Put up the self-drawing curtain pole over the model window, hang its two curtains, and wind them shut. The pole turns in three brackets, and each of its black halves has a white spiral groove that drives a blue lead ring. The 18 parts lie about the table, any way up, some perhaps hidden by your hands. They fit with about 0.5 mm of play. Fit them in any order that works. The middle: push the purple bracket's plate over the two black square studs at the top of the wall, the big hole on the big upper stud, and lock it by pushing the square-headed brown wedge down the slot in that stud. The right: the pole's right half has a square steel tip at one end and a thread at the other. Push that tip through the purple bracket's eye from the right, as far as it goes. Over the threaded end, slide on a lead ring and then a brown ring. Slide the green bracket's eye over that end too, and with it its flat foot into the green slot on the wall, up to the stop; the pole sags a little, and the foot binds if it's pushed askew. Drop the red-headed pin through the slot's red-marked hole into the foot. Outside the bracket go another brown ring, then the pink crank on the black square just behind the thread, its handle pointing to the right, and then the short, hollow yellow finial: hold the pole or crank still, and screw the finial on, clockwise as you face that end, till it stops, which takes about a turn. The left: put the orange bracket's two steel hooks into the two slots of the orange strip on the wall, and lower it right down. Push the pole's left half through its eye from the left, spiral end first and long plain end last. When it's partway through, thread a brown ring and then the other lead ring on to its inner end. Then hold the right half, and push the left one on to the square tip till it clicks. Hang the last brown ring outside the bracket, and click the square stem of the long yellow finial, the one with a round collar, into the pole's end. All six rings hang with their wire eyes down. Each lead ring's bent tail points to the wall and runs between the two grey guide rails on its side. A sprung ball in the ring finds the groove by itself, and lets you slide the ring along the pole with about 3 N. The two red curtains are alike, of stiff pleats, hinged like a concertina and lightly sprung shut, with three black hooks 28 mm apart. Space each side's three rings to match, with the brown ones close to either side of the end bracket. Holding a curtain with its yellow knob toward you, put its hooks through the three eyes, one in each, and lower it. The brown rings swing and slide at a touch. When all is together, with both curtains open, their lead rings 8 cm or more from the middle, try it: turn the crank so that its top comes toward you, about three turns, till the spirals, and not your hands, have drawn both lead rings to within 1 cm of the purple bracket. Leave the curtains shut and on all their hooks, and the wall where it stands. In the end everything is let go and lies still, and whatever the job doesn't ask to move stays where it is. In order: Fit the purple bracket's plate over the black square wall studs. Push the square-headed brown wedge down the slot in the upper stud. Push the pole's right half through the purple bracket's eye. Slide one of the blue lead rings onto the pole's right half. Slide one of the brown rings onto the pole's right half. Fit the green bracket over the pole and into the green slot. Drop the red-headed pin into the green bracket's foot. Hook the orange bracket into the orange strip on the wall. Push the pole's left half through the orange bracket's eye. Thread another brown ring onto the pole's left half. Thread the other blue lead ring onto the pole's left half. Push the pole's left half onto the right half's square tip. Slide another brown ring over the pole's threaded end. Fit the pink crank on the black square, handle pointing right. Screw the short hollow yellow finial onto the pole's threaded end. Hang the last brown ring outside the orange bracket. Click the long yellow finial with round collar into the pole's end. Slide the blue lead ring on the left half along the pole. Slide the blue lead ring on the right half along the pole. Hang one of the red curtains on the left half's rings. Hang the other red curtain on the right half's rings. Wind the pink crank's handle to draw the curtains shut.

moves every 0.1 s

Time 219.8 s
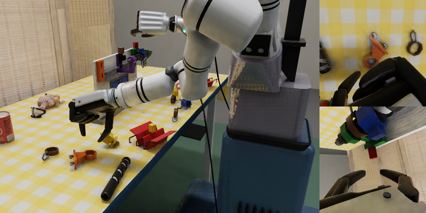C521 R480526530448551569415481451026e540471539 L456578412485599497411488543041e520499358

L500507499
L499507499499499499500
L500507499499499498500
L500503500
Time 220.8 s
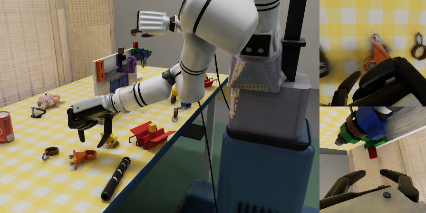C521 R480526530448551569415481451026e540471539 L455582411488599496410490542042e519501360

L499520500500499500500
L499519501
L499515501
L499511501
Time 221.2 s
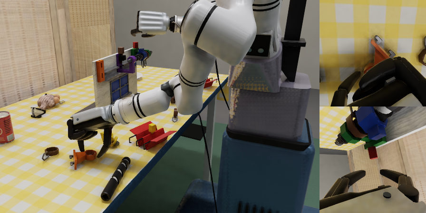C521 R480526530448551569415481451026e540471539 L454589411488599496409490541042e520505362

L500507501500500500491
L500504501500500500491
L500502501500500500462
L500501501500501500465
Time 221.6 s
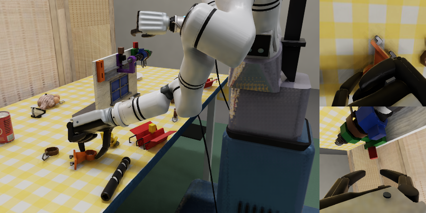C521 R480526530448551569415481451026e540471539 L454590411488599495409490541032e520506363

L501501501500501500474
L501501501500500500474
L501501501500500500474
L501497500
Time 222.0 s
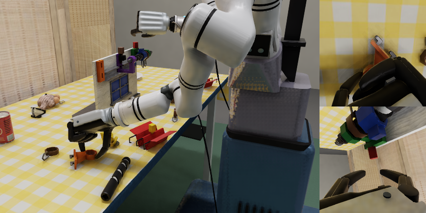C521 R480526530448551569415481451026e540471539 L454590412487599495410490542032e520506363

L500494500
L500486499
L499479499
L499476499
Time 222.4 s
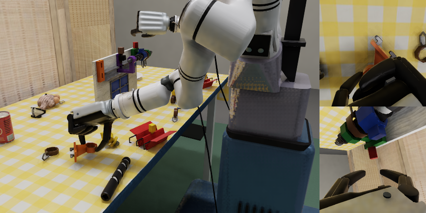C521 R480526530448551569415481451026e540471539 L454584412488599495410491542032e519503361

L499476498
L499485498
L499494498
hold
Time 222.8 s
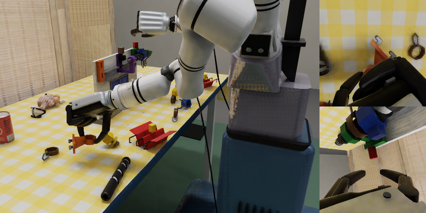C521 R480526530448551569415481451026e540471539 L454579412488599496410491542032e518499359

hold
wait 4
L502505496501506501490
L504509492503513503490
L507511486501517503490
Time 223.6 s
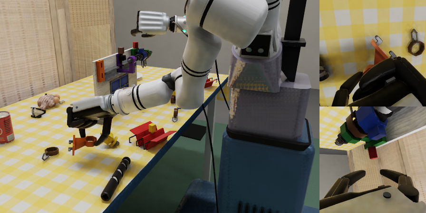C521 R480526530448551569415481451026e540471539 L455581411485599503415486551032e521497356

L508510485499518502490
L509508486498517501490
L508507488497517501490
L505504492497511501490
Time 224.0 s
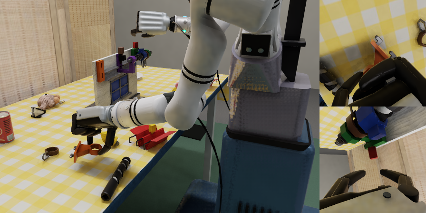C521 R480526530448551569415481451026e540471539 L459584406485599506429485569032e522492354

L503502495497509501490
L505501498499510500490
L505502495497511500490
L505502496497512500490
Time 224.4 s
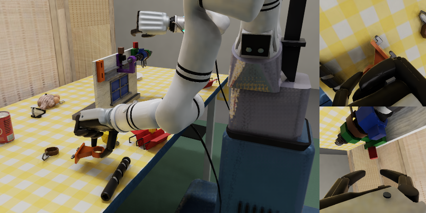C521 R480526530448551569415481451026e540471539 L461585405486599506439487578032e519490354

L505501497497512500490
L505501497497512500490
L502500498498507500490
hold
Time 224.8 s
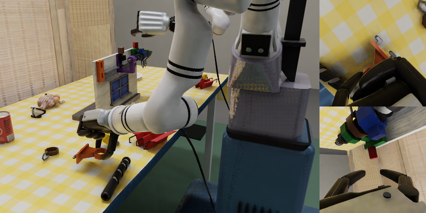C521 R480526530448551569415481451026e540471539 L463585404487599505449490585032e516488356

hold
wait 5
L500505500
L500508500
L501508501
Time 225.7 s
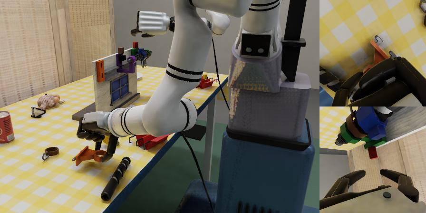C521 R480526530448551569415481451026e540471539 L462587404487599504449490586032e516489356

L501507502
L500507502
L501506502500500499490
L501505501
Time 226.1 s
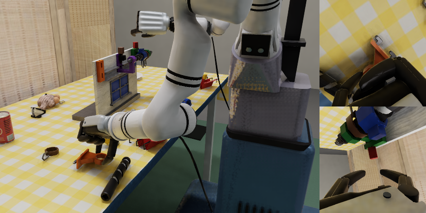C521 R480526530448551569415481451026e540471539 L462589404488599504449490586032e516492357

L500506500
L500504500
L501501502
hold
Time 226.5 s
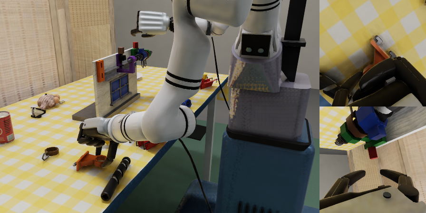C521 R480526530448551569415481451026e540471539 L462590404488599504449491586032e516492358

hold
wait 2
L500500500500500500514
L500500500500500500507
hold
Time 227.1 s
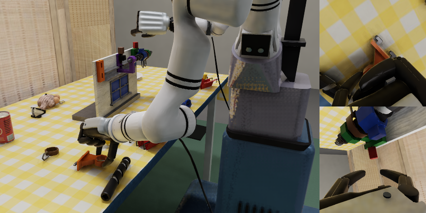C521 R480526530448551569415481451026e540471539 L463590404488599504449490586032e516493358

hold
hold
hold
L500499500500500500512
L500499500500500500512
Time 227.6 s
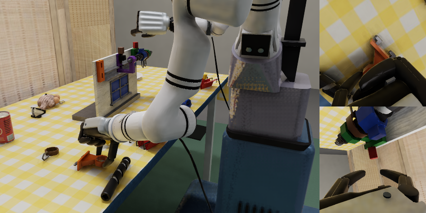C521 R480526530448551569415481451026e540471539 L463590404488599504449490586036e516492357

L500499499500500500507
hold
L500493499
L501488499
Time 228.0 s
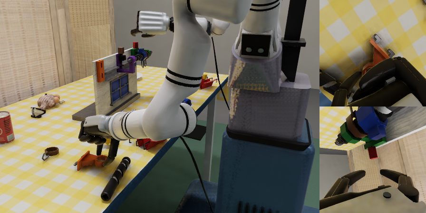C521 R480526530448551569415481451026e540471539 L463588405488599504450490586038e516490357

L502477497
L503470496
L501479496
L499494496
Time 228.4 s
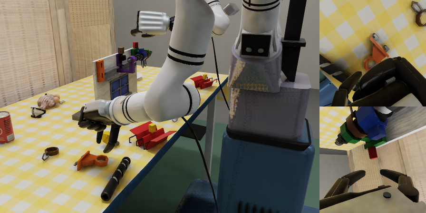C521 R480526530448551569415481451026e540471539 L464580404488599505450490586038e516482354

L500501497
hold
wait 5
L501502502494500503506
L502503504489499506506
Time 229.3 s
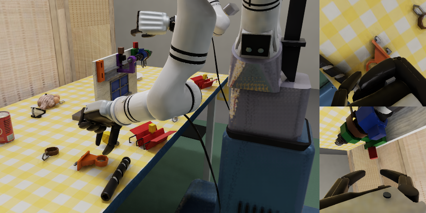C521 R480526530448551569415481451027e540472539 L464581403483599497450494587039e517482354

L505502507489499505507
L505501506489499505506
L505500507489499505505
L506501509490498504505
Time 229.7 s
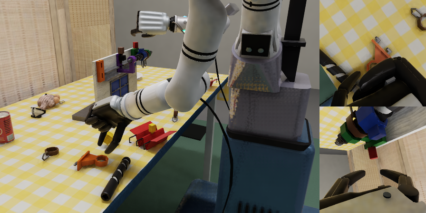C521 R480526530448551569415481451027e540472539 L465581405473594478450506586042e520483352

L505501507495499501500
L504500505
hold
hold
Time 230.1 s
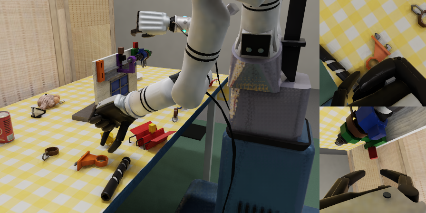C521 R480526530448551569415481451027e540472539 L466581406474593476449508586043e521485352

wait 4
L498507499
L496515497
L495518496
L495517497
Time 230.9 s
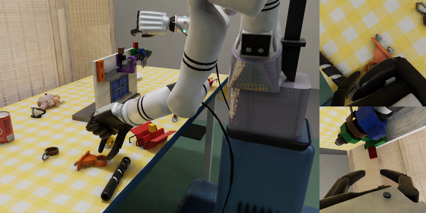C521 R480526530448551569415481451027e540472539 L464587404474593476449508586043e520488353

L496513498
L498510500
L499506501500500501490
L499504501501500501490
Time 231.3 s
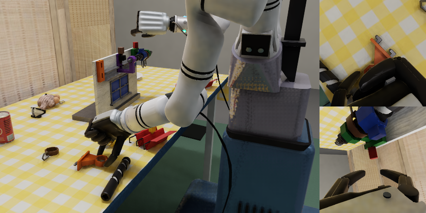C521 R480526530448551569415481451027e540472539 L463590404474593476449508586041e520491354

L500502500501500500462
L500501500500500500465
L501500501500500500473
L501500501500500500473
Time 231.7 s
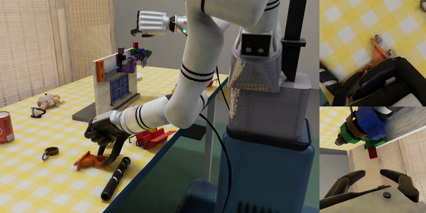C521 R480526530448551569415481451027e540472539 L463590404473593476449508586033e520492354

L500500500500500500473
L500497500
L500493500
L500486500
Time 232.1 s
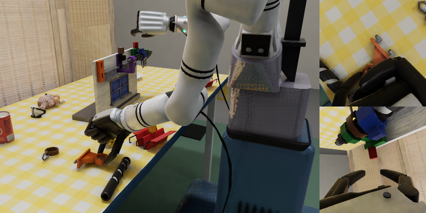C521 R480526530448551569415481451027e540472539 L463588404473593476449508586033e520490354

L500480499
L500477499
L500476498
L500486499
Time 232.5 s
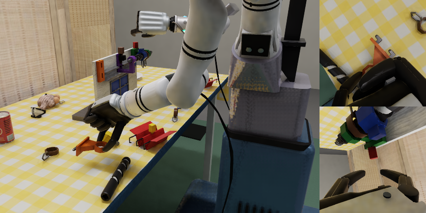C521 R480526530448551569415481451027e540472539 L463580404473593476449507586033e520483352

L499496499
hold
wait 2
L499504498500507500490
L499508496500514500490
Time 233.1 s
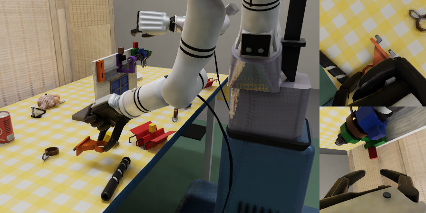C521 R480526530448551569415481451027e540472539 L464581404474594479454507588033e519482352

L497505494498511502490
L497503496498511502490
L499504498500513501490
L498503497499511502490
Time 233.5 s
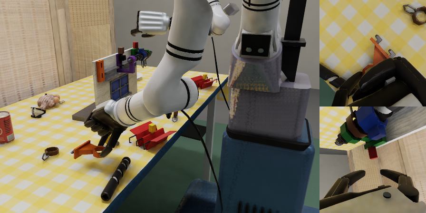C521 R480526530448551569415481451027e540472539 L463583402469594482468508595033e515481355

L498503498499512501490
L499505499499515500490
L498504497498517500490
L500503499498517500490
